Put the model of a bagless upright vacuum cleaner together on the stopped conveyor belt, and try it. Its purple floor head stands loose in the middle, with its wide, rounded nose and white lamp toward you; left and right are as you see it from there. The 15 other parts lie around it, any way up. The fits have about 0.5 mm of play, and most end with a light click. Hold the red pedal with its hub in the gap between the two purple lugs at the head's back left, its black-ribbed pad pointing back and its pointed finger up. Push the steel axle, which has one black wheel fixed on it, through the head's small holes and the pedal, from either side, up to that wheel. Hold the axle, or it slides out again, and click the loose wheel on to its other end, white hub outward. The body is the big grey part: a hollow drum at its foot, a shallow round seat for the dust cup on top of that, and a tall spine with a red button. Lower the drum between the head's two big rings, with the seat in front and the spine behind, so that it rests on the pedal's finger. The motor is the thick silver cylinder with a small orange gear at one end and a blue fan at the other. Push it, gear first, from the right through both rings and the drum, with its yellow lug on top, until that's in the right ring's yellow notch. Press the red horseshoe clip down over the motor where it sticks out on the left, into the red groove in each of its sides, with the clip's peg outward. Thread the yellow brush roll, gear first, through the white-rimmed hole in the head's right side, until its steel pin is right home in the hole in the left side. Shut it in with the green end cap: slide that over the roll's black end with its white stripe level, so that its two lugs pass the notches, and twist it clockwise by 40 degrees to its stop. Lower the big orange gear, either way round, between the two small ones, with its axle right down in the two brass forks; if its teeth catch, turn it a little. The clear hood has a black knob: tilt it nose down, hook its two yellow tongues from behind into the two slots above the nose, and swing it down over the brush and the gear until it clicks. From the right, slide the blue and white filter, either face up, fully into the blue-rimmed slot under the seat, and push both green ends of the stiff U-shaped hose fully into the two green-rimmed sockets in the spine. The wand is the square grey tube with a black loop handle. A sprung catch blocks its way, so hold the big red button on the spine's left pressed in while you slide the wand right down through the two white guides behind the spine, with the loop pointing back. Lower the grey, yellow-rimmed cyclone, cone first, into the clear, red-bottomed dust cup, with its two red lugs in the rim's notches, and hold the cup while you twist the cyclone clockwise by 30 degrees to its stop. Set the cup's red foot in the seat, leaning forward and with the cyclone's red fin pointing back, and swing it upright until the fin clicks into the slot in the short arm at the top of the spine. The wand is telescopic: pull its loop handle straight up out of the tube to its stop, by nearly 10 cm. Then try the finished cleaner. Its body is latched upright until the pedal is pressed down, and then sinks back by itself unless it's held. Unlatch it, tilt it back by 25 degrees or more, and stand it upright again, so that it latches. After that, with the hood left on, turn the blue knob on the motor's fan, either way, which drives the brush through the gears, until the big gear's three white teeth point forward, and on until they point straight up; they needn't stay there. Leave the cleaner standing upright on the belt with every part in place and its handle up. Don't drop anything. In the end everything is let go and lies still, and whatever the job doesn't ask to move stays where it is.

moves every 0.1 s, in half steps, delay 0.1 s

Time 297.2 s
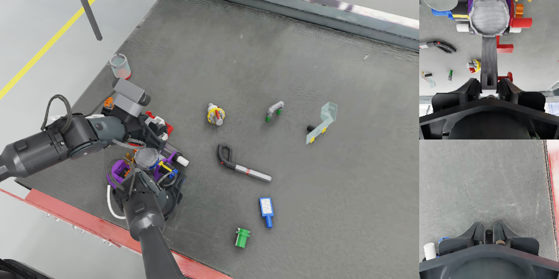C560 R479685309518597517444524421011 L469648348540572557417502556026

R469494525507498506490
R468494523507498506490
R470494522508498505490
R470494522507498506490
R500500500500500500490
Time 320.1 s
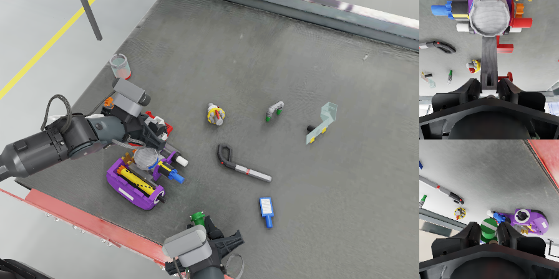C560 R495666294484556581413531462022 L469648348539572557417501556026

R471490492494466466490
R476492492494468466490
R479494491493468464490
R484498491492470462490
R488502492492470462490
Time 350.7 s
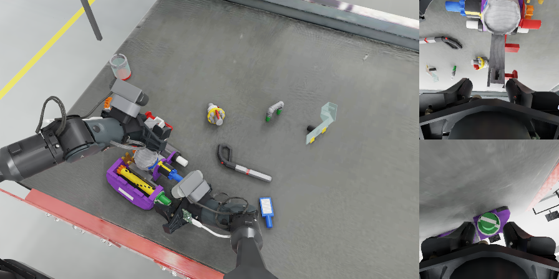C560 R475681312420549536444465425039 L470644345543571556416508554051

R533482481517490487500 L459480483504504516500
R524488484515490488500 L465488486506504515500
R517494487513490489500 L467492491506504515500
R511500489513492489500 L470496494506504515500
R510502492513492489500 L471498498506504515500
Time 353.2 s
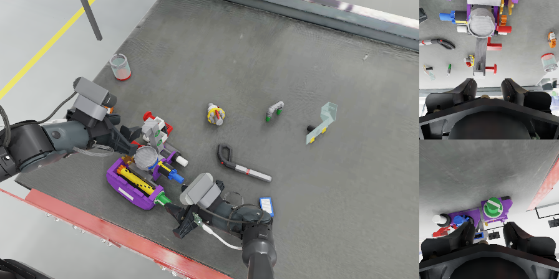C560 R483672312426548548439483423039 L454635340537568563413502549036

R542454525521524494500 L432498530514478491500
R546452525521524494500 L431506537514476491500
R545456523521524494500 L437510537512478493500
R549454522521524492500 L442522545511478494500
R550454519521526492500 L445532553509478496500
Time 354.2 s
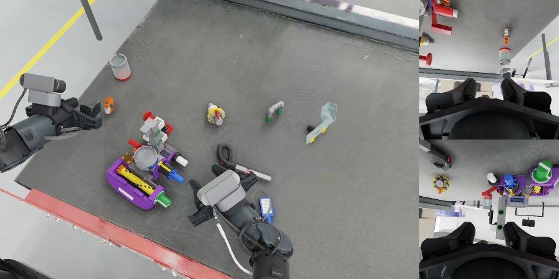C560 R500653319452535580417510445039 L429642358520556580402505521036

R566452505518532491500 L483580562491488505500
R559458503516528492500 L485570551493490505500
R564456499516530492500 L487566550493492505500
R571454496516532492500 L488564552493492503500
R561462496512526493500 L488556543493492503500
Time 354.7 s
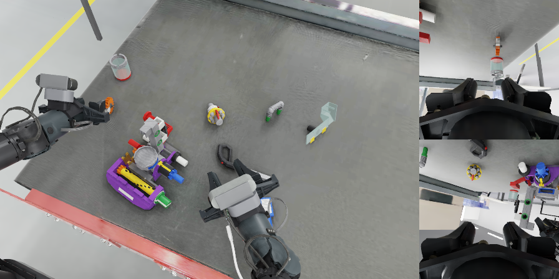C560 R511645318469528591410520463039 L427654367516559579401504517036

R564462493511528494500 L488558541493492503500
R568462487512532491500 L485562544491490505500
R562468487510528492500 L485554540493492505500
R566468481508530493500 L486550537493492505500
R570468476509532495500 L488546537494492502500
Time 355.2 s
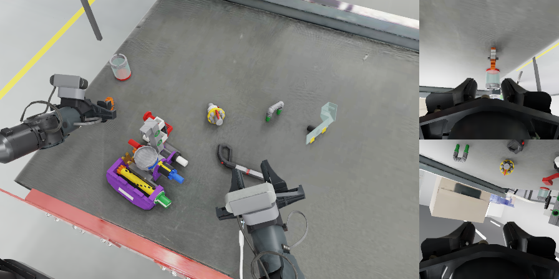C560 R524637315490521597405528484039 L425666375512564576401503513036

R561472479507528495500 L489536532496492501500
R563474474507530495500 L491530527499494503500
R565476469504532494500 L493522526499494503500
R558480472502528495500 L491516523501494502500
R559484465501530497500 L489508515501494502500
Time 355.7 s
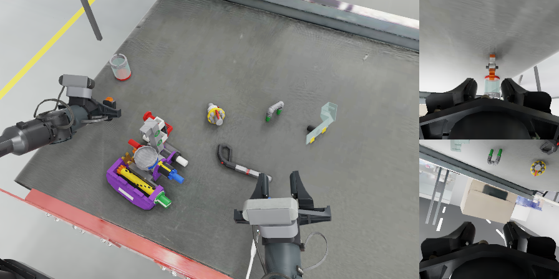C560 R537631308513517598405531507039 L426673381512565575401503513036

R564486459499532498500 L488502507501492502500
R555488464499528496500 L487498505501492502500
R555494458497528499500 L487498505501492502500
R555500453496530500500 L487498505500492504500
R548502458494526502500 L486500503500494504500
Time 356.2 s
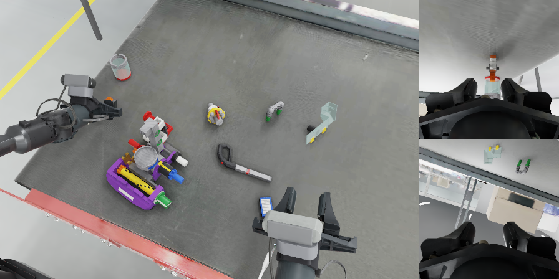C560 R548629298535517592409531529039 L426673382513565575401504513036

R545510455491524504500 L490500502
R545516449488526509500 L493502498
R534514461489520506500
R527526460486518514500
R521538454484518519500
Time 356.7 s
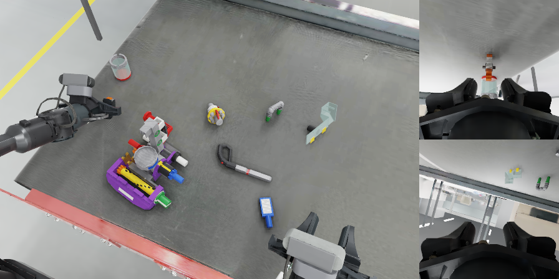C560 R557633286551527582415527545039 L424673382510565575401503510036

R507550457479512529500
R494552468480504531500
R491536486484496521500
R486522503489490517500
R486514509492490514500
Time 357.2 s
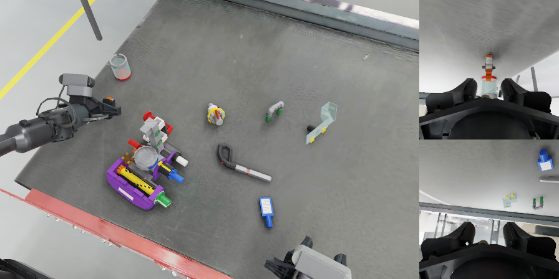C560 R554644277547548574413512548039 L424673382510565575401503510036

R487510511492490512500
R492506512493492509500
R497500514494492507500
R499498515496494506500
R500498517496494506500
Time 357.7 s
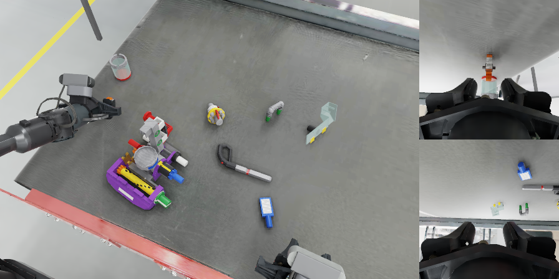C560 R548646277537554576409503542039 L425673382510565575401503510036

R502500516496494506500
R502502516496492506500
R506502515495494504500
R509500514494496502500
R513500512
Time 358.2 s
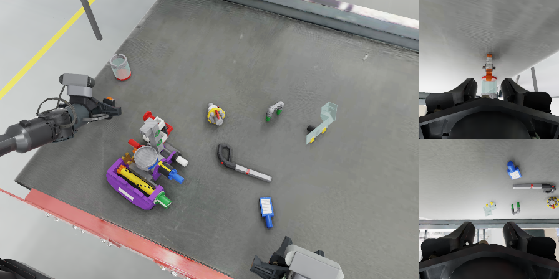C560 R546646278531555577408499538039 L425673382510565575401503510036

R515502511
R515504511
R515504511
R514504508
R508502503
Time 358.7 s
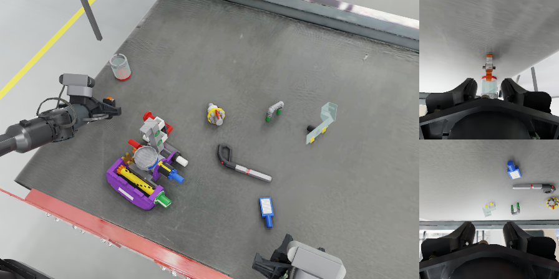C560 R547646279531556577407499538039 L425673382510565575401503510036

R504500500
hold
hold
hold
hold
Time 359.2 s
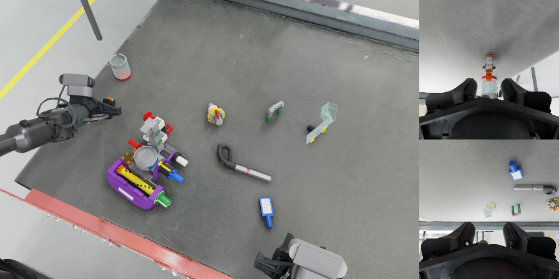C560 R547646280531557576407500537039 L425673382510565575401503510036

L506508511
L509514518500502500500
L512516519
L510514520
L506510521
L506506521
L505506519
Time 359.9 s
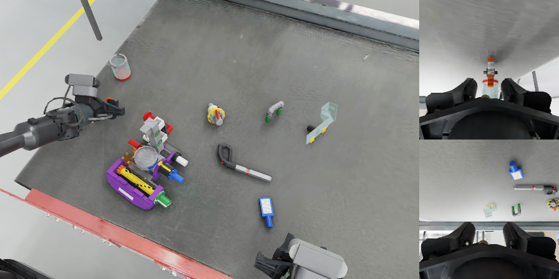C560 R547646280531557576407500538039 L426677385509566574401501511036

L503508520
L501508519
L500504517
L501498513
L500496511
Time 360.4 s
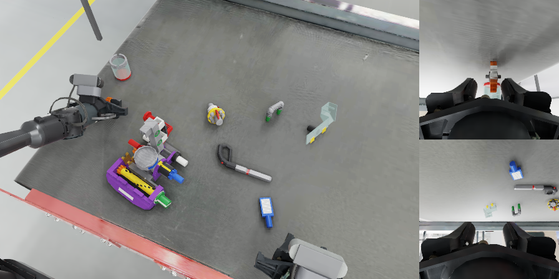C560 R547646280531557576407500538040 L427680387510566574401501512036

L499494509
L498494507
L498494507
L498496507
L500498504
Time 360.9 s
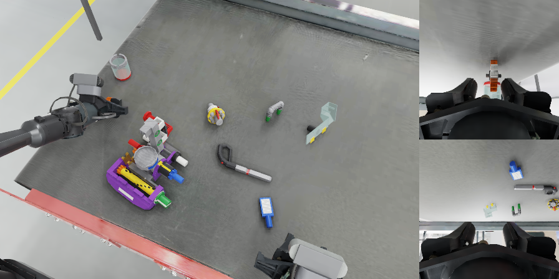C560 R547646280531557576407500538040 L427679387510566575401502512036

hold
hold
L500500500500502500464
L500500500500502500464
L500500500501500502479
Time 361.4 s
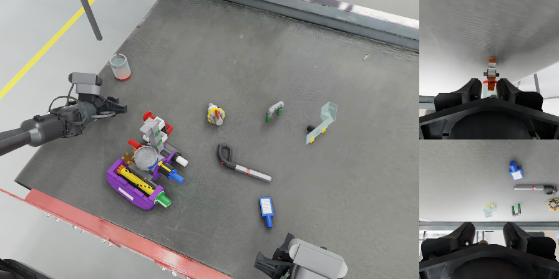C560 R547646280531557576407500538040 L426679388510565575401503511013

L499500498501500502487
L499500498501500502487
L501500497500500500487
hold
hold
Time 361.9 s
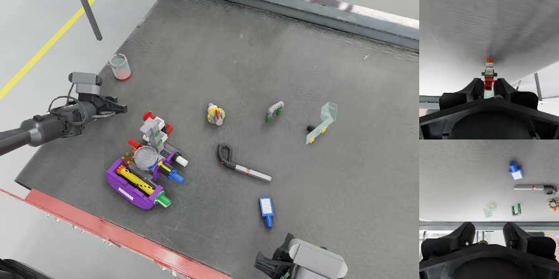C560 R547646280531557576407500538040 L427679388510565575401502512013

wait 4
L500484500
L500468500
L504446488502504499490
L507424480505506496490
L518410452508514493490
L525412426507520491490
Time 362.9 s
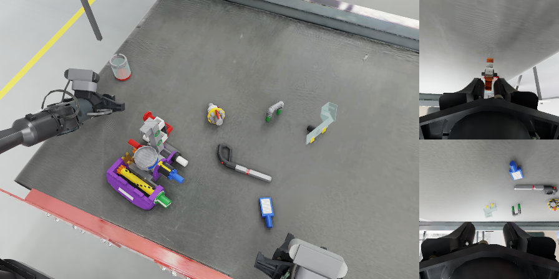C560 R547646280531557576407500538040 L427672385511565575401503513013

L530428416507522489490
L534440421508524486490
L536450426508524486490
L537456428510526486490
L538460426509526484490
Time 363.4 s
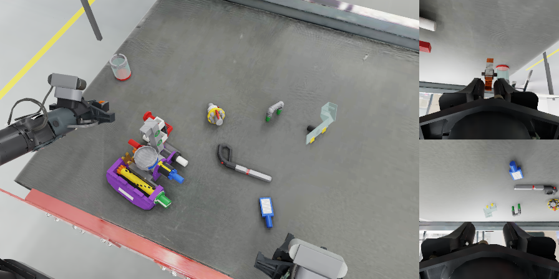C560 R547646280531557576407500538040 L429659369523562575403507524013

L538462426509526484490
L539464423511528483490
L539466421511528483490
L539468423512528481490
L539472421512528481490
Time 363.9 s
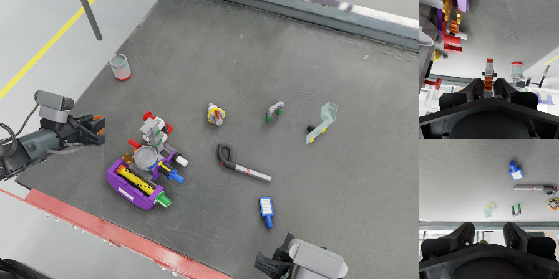C560 R547646280531557576407500538040 L433652350539556573409512539013

L539474421514530480490
L538478419514530480490
L538482419517530478490
L539484417519530478490
L537486428519526478490
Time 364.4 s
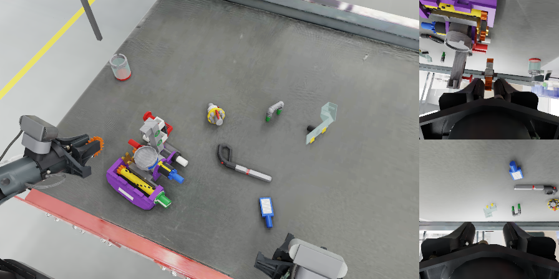C560 R547646280531557576407500538040 L435649334554548570417516553013

L533490447522518479490
L527492464528512479490
L522502500529500487490
L516508530529488493490
L514516559525480503490
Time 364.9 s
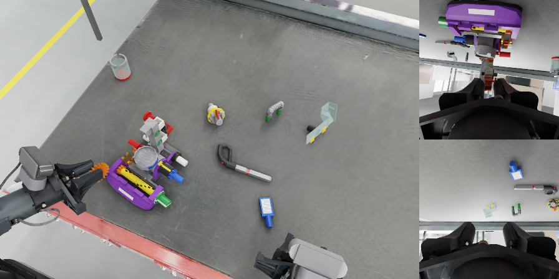C560 R547646280531557576407500538040 L439652321566537565426515566013

L511528573521474511490
L512530577518476513490
L516520575516480509490
L515504563516484503490
L516496558515488499490
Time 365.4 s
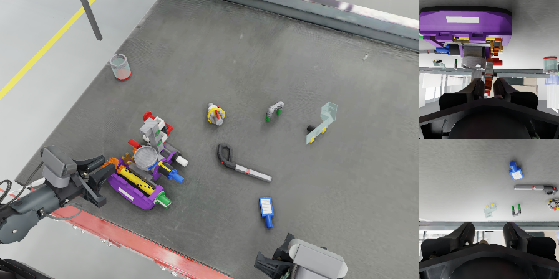C560 R547646280531557576407500538040 L442661329557540572421504561013

L514492554514490497490
L514490553513490495490
L514488548515490494490
L509484541514492492490
L507482542514492492490
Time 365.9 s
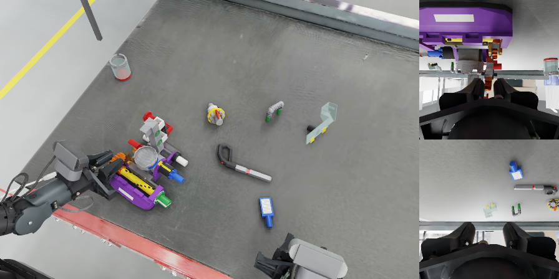C560 R547646280531557576407500538040 L445663333556541572420502560013

L509482541514492492490
L510484543514492492490
L510484543514492492490
L509482540514492492490
L505478535514492492490
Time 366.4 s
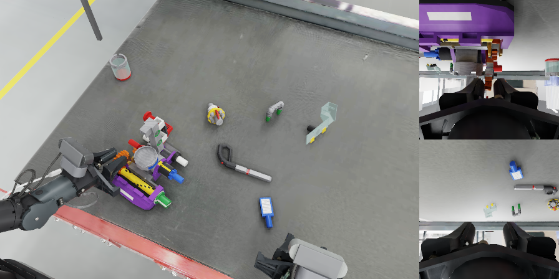C560 R547646280531557576407500538040 L446665335556541572420502560013

L502476533514492492490
L501478532514492492490
L501478530514492492490
L501478530514492492490
L501476525512492493490
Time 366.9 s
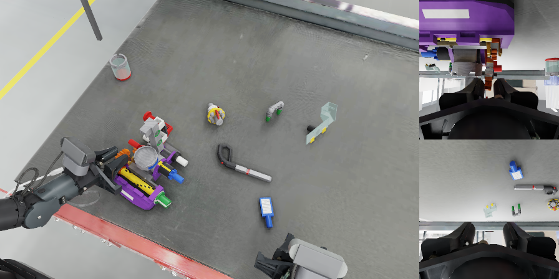C560 R547646280531557576407500538040 L447665337555540573420502559013

L501478519511494494490
L499484513509496495490
L498490507506498498490
L499496503
hold
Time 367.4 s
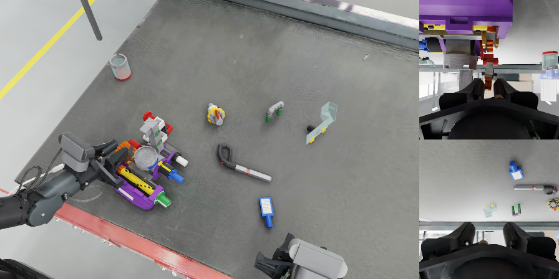C560 R547646280531557576407500538040 L447662340554535577418502557013

hold
L500506500499502498490
L501514502497502497490
L501522502494504496490
L500528500492506497490
L499530496494504496490
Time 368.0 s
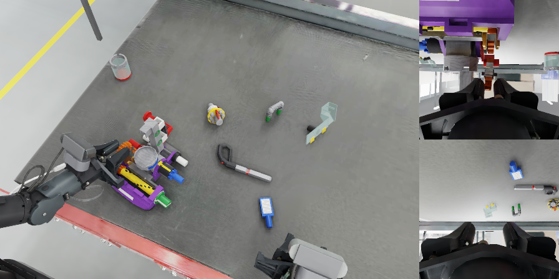C560 R547646280531557576407500538040 L447663340556534576419503558013

L498530494
L498520494
L497516497
L497518497
L497520497
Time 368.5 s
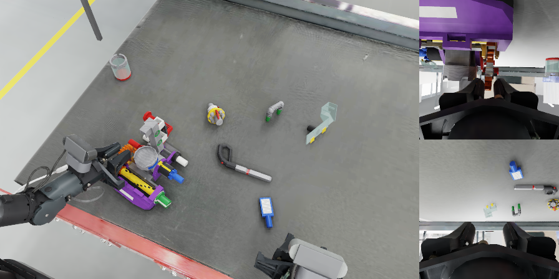C560 R547646280531557576407500538040 L447667341557535575420504559013

L497520499
L500520500
L501516502
L500512500
L499506498
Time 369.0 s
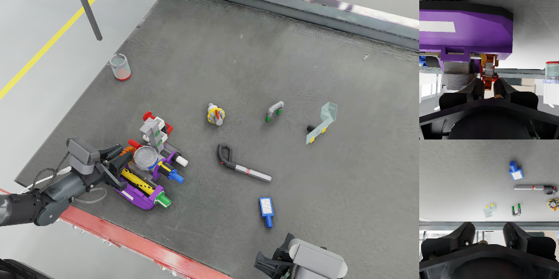C560 R547646280531557576407500538040 L448671341557535574420504559013

hold
hold
hold
hold
hold
hold
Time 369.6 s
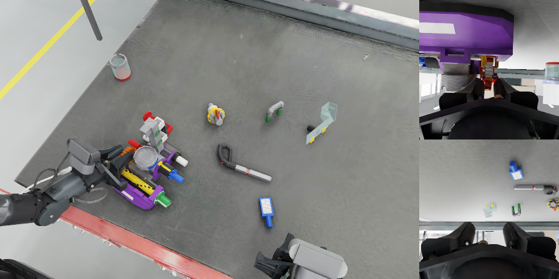C560 R547646280531557576407500538040 L448671341557535575419505559013

L497506497
L497512499
L497512499
L497514499
L498514501
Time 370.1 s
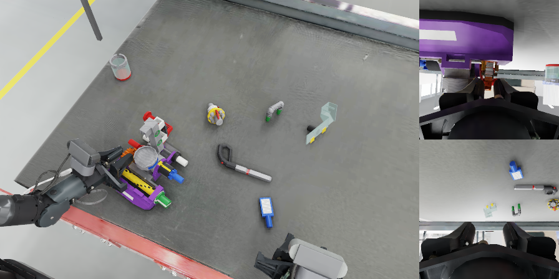C560 R547646280531557576407500538040 L447673341557535574420505559013

L498512501
L498512501
L498512501
L498512501
L498508501
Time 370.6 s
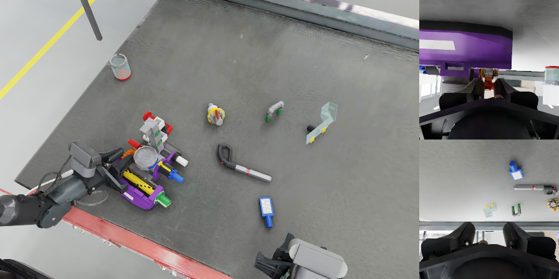C560 R547646280531557576407500538040 L447675341557535575419505559013

L497506499
L497504499
L498504501
L497504499
hold
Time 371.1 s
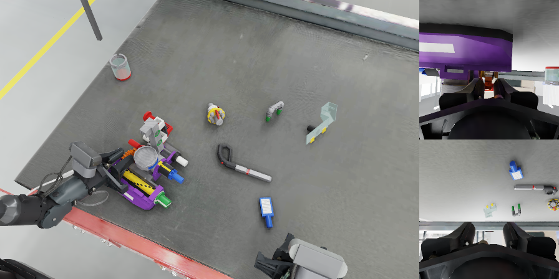C560 R547646280531557576407500538040 L447675341557535575419505559013

hold
hold
L500502500499500503514
L500502500498500501507
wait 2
L493498492
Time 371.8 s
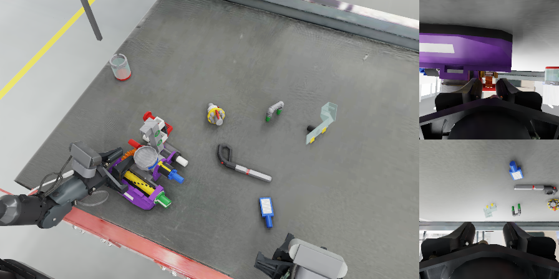C560 R547646280531557576407500538040 L447675341557535575419505559020

L487496483
L483492479
L486492480
L489490483
L492488486
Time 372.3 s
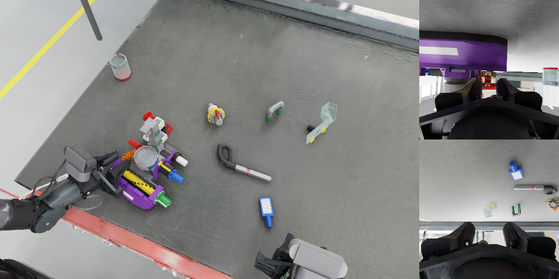C560 R547646280531557576407500538040 L444675337557536574420505559020

L492488486
L492488486
L493488488502500499500
L496492491
L500496496
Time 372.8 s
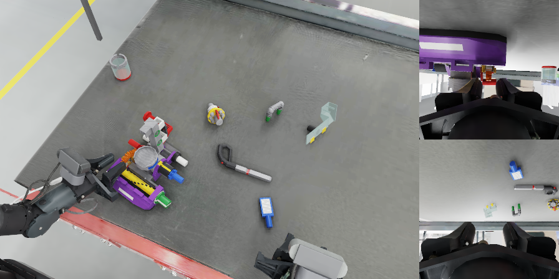C560 R547646280531557576407500538040 L443673335557535574420506559020

L501496497
L502496499
L502496499
L500496500
L500496500
hold
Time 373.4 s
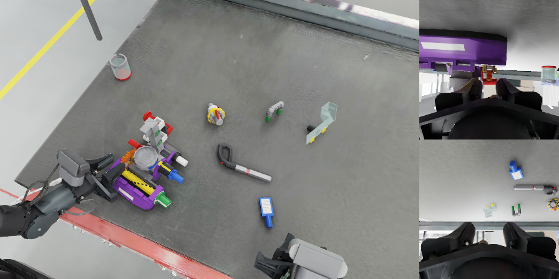C560 R547646280531557576407500538040 L443673335557535574420506559020

hold
hold
hold
R511486524505500496489 L495494504500498500500
R522472547511500494489 L488488509496496501500
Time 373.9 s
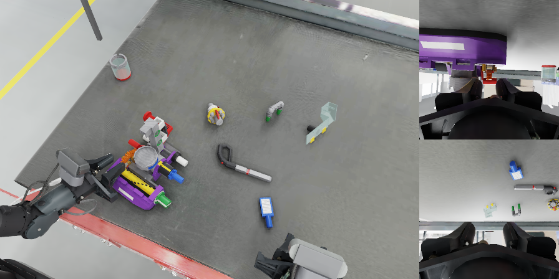C560 R548646280531557576407500538035 L443672335557535574420506559020

R532458567515500490494 L482484513494494502500
R533452575517500489500 L479484517493494505500
R533452575517500489500 L479482519495494504500
R531452576518500487500 L477478519493494505500
R531454576518502487500 L473476519493494505500
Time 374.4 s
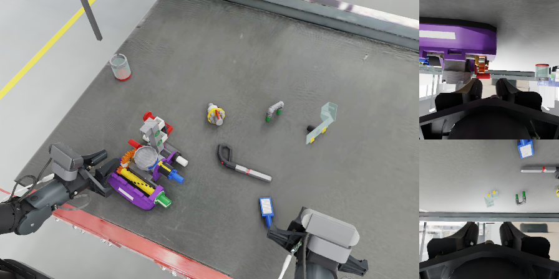C560 R555640295534549580408501538030 L438669337554538575417506556020

R528454575518504487500 L472474517491494505500
R528458575516504485500 L464470513491494505500
R529460577516506485500 L457464512490492508500
R528462575514506486500 L452464510490492508500
R525466576513508484500 L446462503489492511500
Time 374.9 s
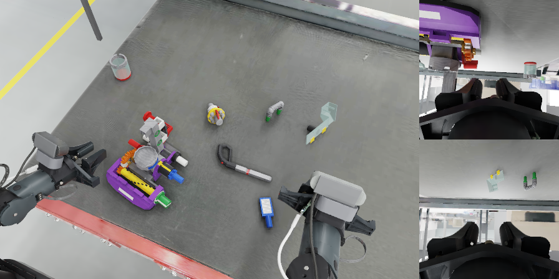C560 R562637312540540582409504542030 L430661339548543576414507551020

R523468577513508484500 L437460498489490511500
R521468573513510482500 L438462494488490513500
R519474572511512483500 L435464486488490513500
R517478573510514481500 L432466479488490513500
R513478568508512482500 L435470475488490513500
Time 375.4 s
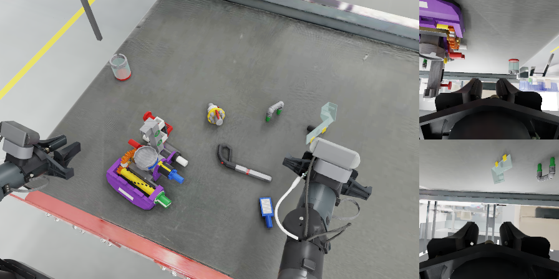C560 R567639327548535581413507549030 L419652337541549577411505544020

R508486566506512481500 L441476475487490511500
R501490564506512481500 L446482476486490509500
R497488559504512481500 L454488479488490509500
R493494554501512480500 L472498487490494508500
R489496551500514478500 L488504496491496505500
